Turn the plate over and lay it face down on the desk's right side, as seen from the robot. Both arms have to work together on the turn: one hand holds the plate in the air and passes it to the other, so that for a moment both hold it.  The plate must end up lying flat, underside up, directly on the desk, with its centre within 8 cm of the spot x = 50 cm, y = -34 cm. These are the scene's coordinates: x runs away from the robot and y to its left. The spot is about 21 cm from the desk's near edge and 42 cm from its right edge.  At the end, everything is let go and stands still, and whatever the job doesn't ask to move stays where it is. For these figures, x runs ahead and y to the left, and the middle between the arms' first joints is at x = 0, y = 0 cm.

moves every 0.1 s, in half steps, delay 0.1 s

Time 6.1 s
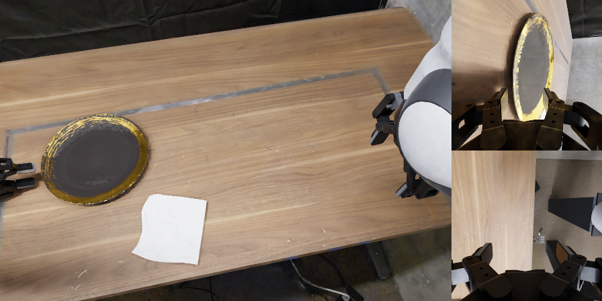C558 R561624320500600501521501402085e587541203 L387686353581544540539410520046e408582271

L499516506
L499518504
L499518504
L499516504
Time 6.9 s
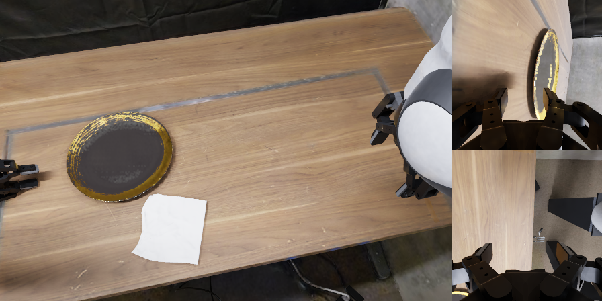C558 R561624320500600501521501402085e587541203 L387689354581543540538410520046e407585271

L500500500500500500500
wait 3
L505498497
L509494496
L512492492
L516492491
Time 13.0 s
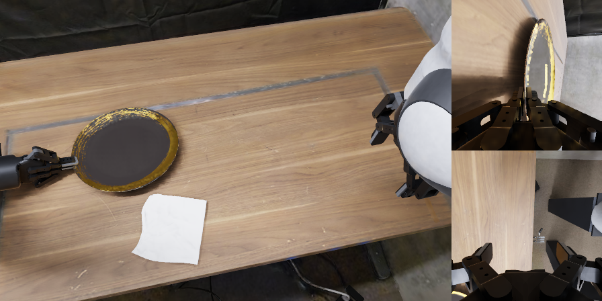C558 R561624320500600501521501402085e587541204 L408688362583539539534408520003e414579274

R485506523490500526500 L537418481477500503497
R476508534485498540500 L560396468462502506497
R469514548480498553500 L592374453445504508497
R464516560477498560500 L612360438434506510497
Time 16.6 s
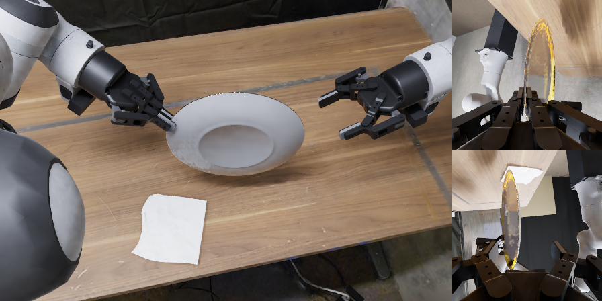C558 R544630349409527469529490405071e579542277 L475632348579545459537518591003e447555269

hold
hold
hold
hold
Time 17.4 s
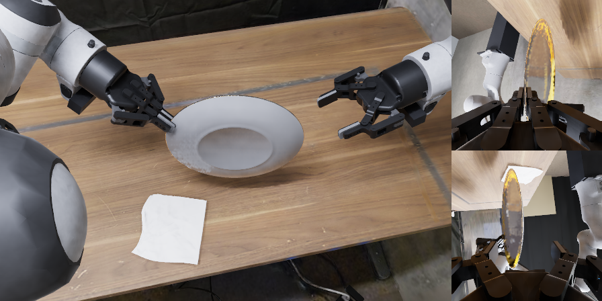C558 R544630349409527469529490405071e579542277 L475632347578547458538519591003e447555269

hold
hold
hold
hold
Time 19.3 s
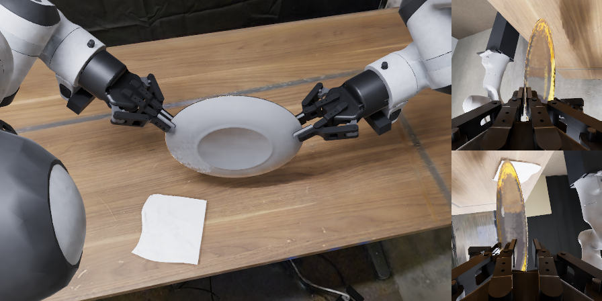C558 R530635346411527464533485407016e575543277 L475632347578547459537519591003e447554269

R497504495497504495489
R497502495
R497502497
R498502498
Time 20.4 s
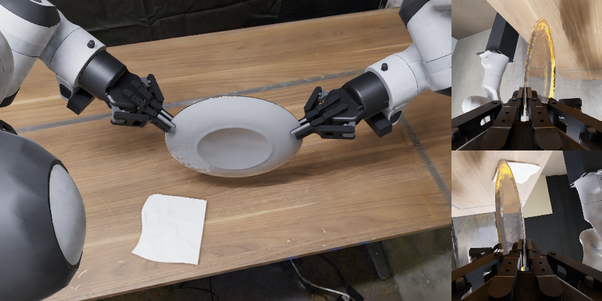C558 R530635345411528465532483407004e575542277 L475632347578547459537519591003e447554269

hold
hold
hold
hold
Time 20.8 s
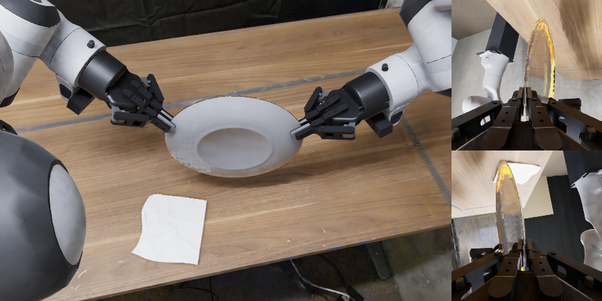C558 R530635345411528465531483406004e575542276 L474632347578547459537519591003e447554269

L500498498498502498540
L500496500498502498540
L500496500498502498540
L497498505500500500540
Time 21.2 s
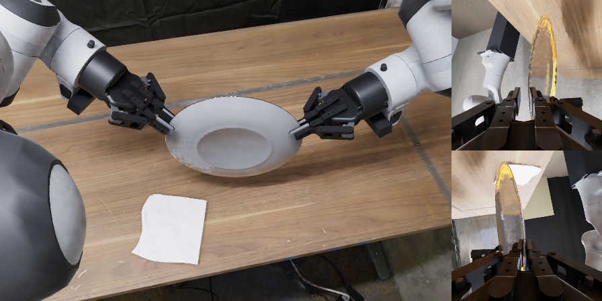C558 R529636346411530466530483406004e575542276 L475632347578546458538519591020e447554269

R513492497493504505496 L480494516502498500534
R523492497489508506496 L466488525502498500523
R544492497476518507496 L440474538502498500512
R560494499467528509496 L415464551
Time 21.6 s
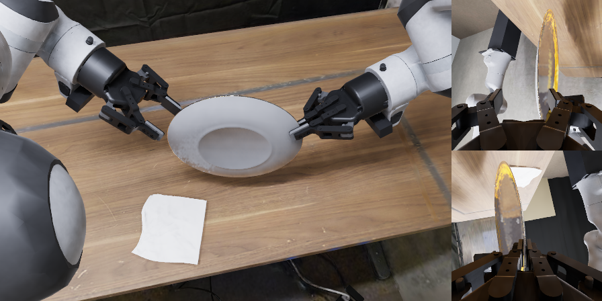C558 R530637346411530467528479406004e576542276 L474629347578546457539518590059e447555269

R578496499455538511496 L401464560
R590500499448544511496 L398468564
R594504500444548512496 L413482559
R592506502444548514496 L431492554
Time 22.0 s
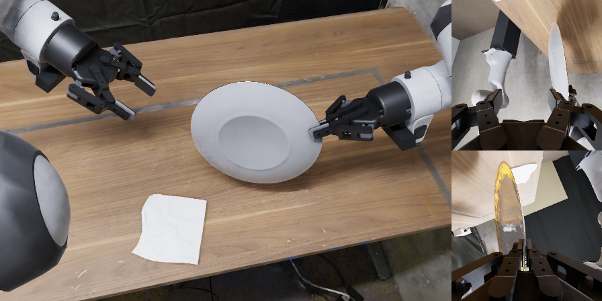C558 R541638347405524479510459409004e579542276 L462620352578546458539516591060e442558271

R587510505444548514496 L456504542
R585514506444548512496 L474510533
R582518510442546512496 L486514526
R583524512442548512496 L489512520
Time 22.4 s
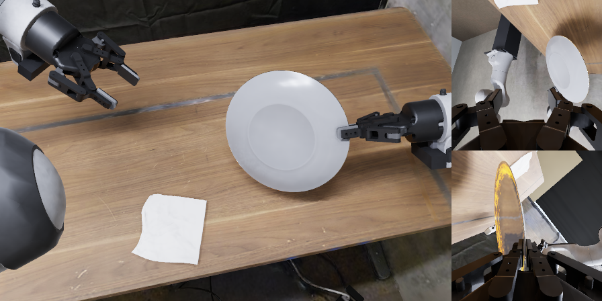C558 R554640348402518499489435425004e583541276 L456619355578547458539517590060e439563275

R582528516443548510496 L490512518496496501500
R582532518445548508496 L490510516496496501500
R582534520445548508496 L490510516496496501500
R581532524445548508496 L490512516
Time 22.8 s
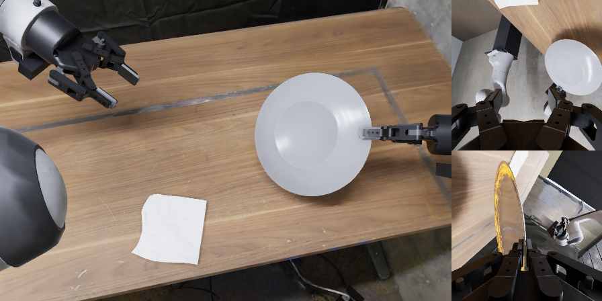C558 R567645351403518519475415453004e586541275 L456619355577547457540517590060e439564276

R580530526445548508496 L490512518
R580528528447548509496 L490512518
R574526528451544508496 L490512516
R566522527455542509496 L490512516
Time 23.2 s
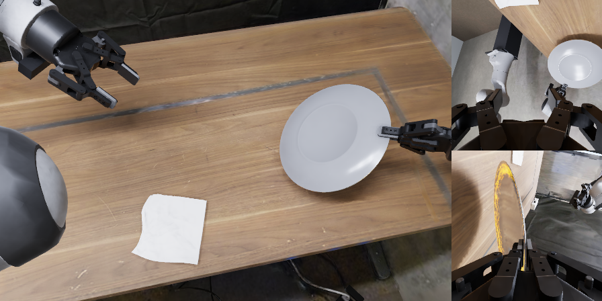C558 R579651355410525537469406488004e588541274 L456619356577547457540518590060e439564276

R553520522466534507496 L490512516
R541518517472526506496 L490512516
R526516510484516507496 L490512516
R517514506490510506496 L490512516
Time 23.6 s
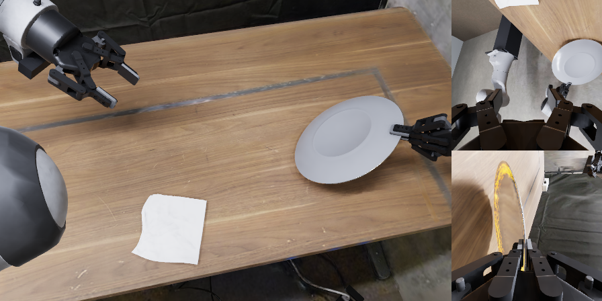C558 R587655359417532546470405513004e588541274 L456619356577547457540518590060e439564276

R516518500496506501514 L490512516
R519524496497504497507 L490512516
R524534491496502491517 L493508513
R527542488494500489507 L496504509
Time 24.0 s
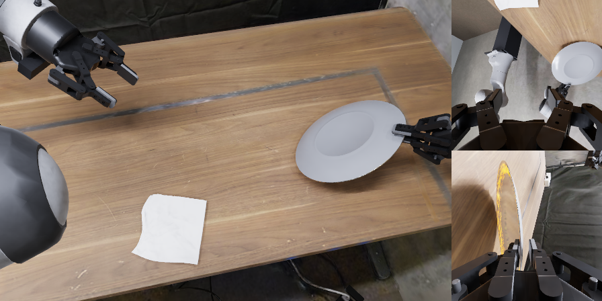C558 R589657359419535548470406518013e588541275 L455620357577547457539519590060e438566277

R526550485493498486520 L501498504
R524556483491496484513 L502494502
R522564482489494483523 L502492502
R516570481490492481513 L502494502
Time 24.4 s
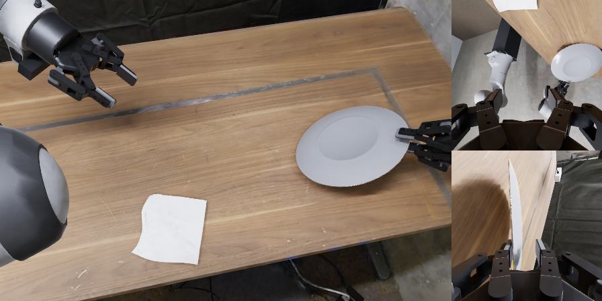C558 R593663358423542549465409523031e588542276 L455621357577547457538519590060e438567278

R510576484490490479524 L502494500
R503580486490490479513 L502494500
R498582491492488480520 L502496500
R497580495494490482509 L502496500
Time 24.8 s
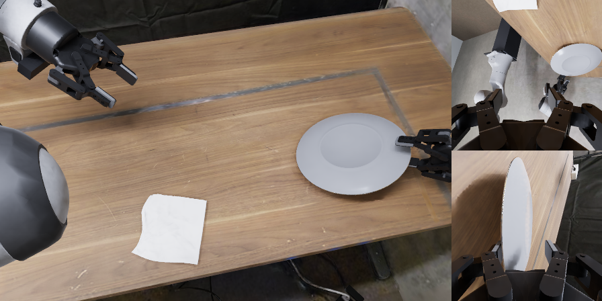C558 R595672356428551546458414529055e587544280 L455621358577547457538519590060e438567278

R500578500497490487508 L502496500
R505574505500492492500 L502496500
R507564508503492495500 L502496500
R508558508505494497500 L502496500
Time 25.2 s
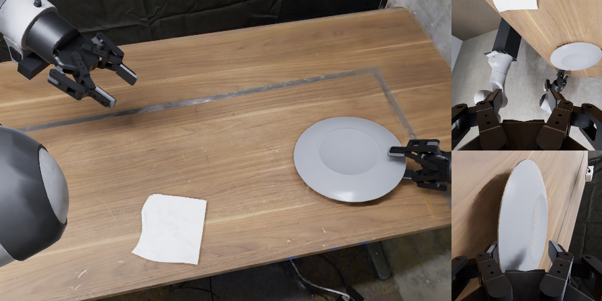C558 R594682354430558543452418532064e585547285 L455621358577547457538519590060e438567278

R516540503504494499500 L502496500
R523524499506494501500 L502496500
R534512495508494502500 L502496500
R541504489508494502500 L502498500
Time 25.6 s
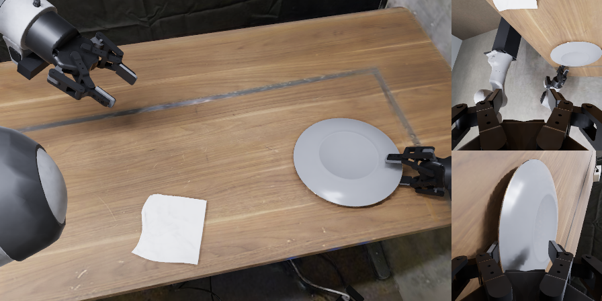C558 R596687353431560542450420533064e584550289 L455621358578547457538519590060e437567278

R547500482507494504500
R551500474505492503500
R547488471505488503500
R541478470504488501500
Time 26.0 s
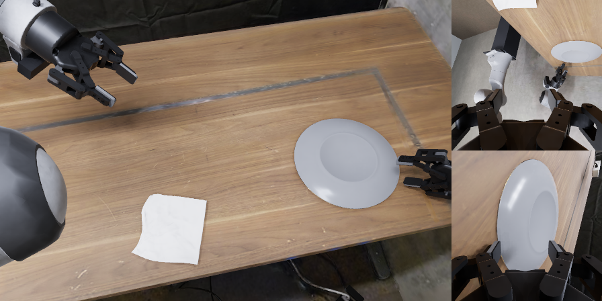C558 R602687352432559545452419533064e587550289 L455620358578546458538519591060e437567278

R529444478504488501500
R518412483504488501500
R505416489503488503500
R497432493503490505500
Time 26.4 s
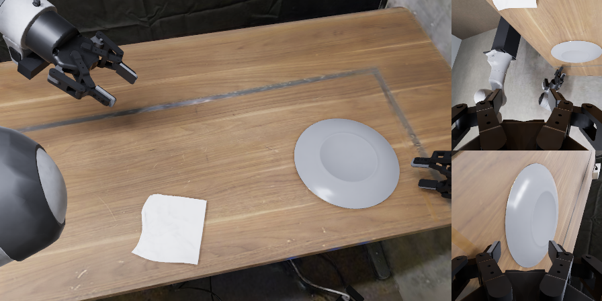C558 R608682349432559544450419532064e589549287 L455620358578546458538519591060e437567278

R490460490503492503500
R487486483500492502500
R486498479498490502500
R490500481498490500500
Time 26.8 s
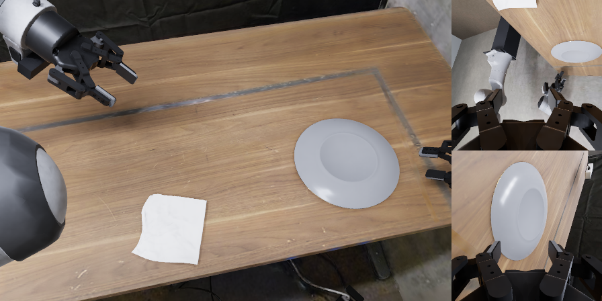C558 R608675350431557545452418531064e590545281 L455620358578546458538519591060e437567278

R491498484498490500500
R493498484500490500500
R493498484500490500500
R493498484500490500500
R493498484500490500500
R493498484500490500500
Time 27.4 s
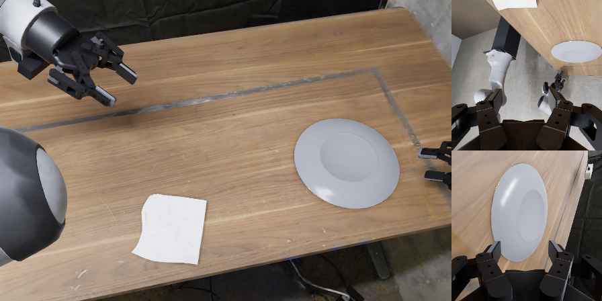C558 R608676350431557544452418531064e590545281 L455620358578546458538519591060e437567278

R495496487500492500500
R496494491
R499494496
R498492498
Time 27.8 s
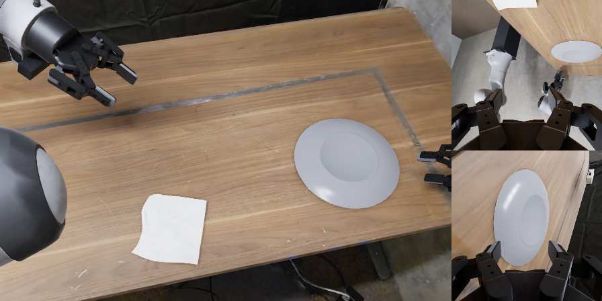C558 R607676348430558542450419530064e590545281 L455620358578546458538519591060e437567278

R498492498
R498492498
R498492500
R498492500
R500492500
R500494498
R500494498
R500494498
R500494498
R500494498
R500494500
R502496500
hold
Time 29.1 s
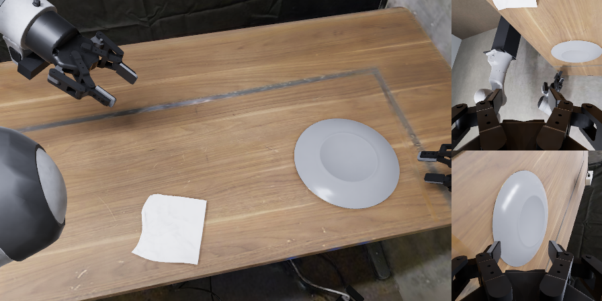C558 R607675348430558542450418529064e590545281 L455620358578546458538519591060e437567277

hold
hold
hold
hold
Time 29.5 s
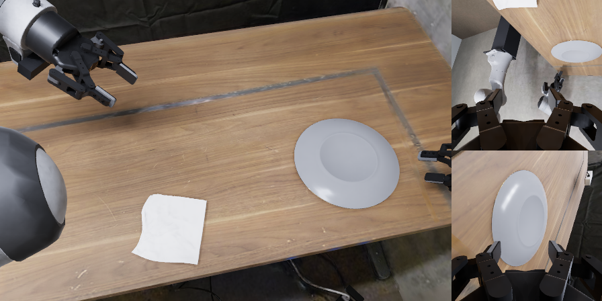C558 R607675348430558542450418529064e590545280 L455620358578546458538519591060e437567277

hold
hold
hold
hold
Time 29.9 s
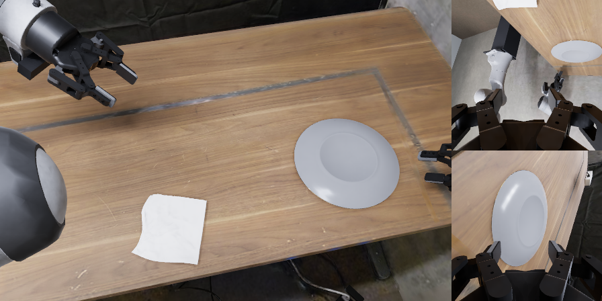C558 R607675348430557542450418529064e590545280 L455620358578546458538519591060e437567277

done
